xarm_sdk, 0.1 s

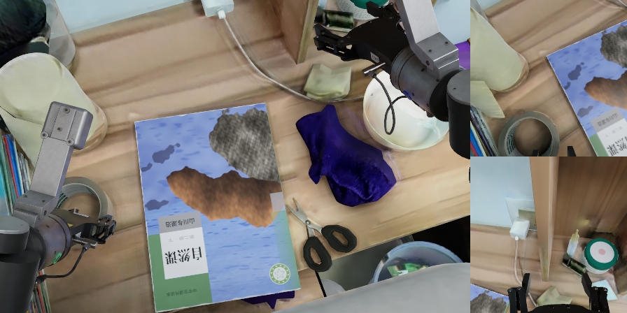R 471 -224 195, 82 11 -56, 13 -99 0, 70. L 349 182 85, 32 -19 -93, -53 -85 -1, 40. Camera 111 48 865, 32 -10 -94, -31 -95 0
right.set_servo_cartesian([470.7, -224.1, 195.4, 180.0, -55.8, 7.8])
right.set_gripper_position(850)
left.set_servo_cartesian([348.7, 181.6, 85.2, -179.2, -22.1, -32.6])
left.set_gripper_position(486)

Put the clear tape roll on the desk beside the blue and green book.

left.set_servo_cartesian([349.7, 176.6, 61.4, -179.7, -21.5, -32.5])
left.set_gripper_position(485)
